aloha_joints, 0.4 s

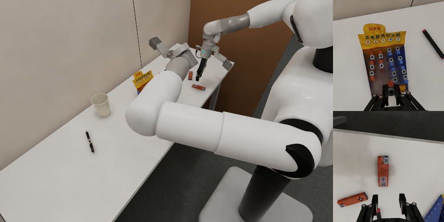R joints 107 45 -118 -83 -39 -56 37, 478 -246 87, 12 6 -99, -23 97 4, 39. L joints -98 24 99 -94 -138 12 61, 551 5 191, 63 -15 -77, -14 -99 7, 12. Camera 64 535 750, 44 -51 -74, -77 -64 -1
[-1.717, 0.419, 1.734, -1.643, -2.402, 0.211, 1.066, 0.16, 1.861, 0.782, -2.067, -1.450, -0.678, -0.975, 0.638, 0.54]

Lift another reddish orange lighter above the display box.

[-1.686, 0.338, 1.751, -1.610, -2.373, 0.095, 1.190, 0.00, 1.853, 0.665, -2.145, -1.300, -0.574, -1.040, 0.653, 0.55]
